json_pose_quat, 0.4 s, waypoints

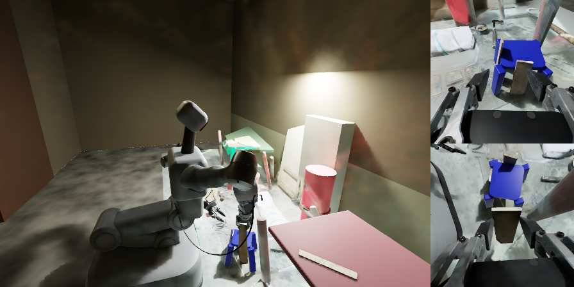R 278 -180 362, 11 33 -94, 95 -30 1, 44. L 244 76 250, 72 -43 -54, -49 -87 4, 61. Camera -134 -1059 1161, 26 92 -29, 96 -27 0
{"right": {"position": [0.278, -0.180, 0.362], "rotation": [0.103, -0.793, -0.583, -0.145], "gripper": 0.044}, "left": {"position": [0.244, 0.076, 0.250], "rotation": [0.140, 0.851, -0.213, 0.460], "gripper": 0.061}}

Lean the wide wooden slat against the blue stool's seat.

{"right": {"position": [0.293, -0.142, 0.228], "rotation": [0.207, -0.820, -0.468, -0.256], "gripper": 0.000}, "left": {"gripper": 0.062}}
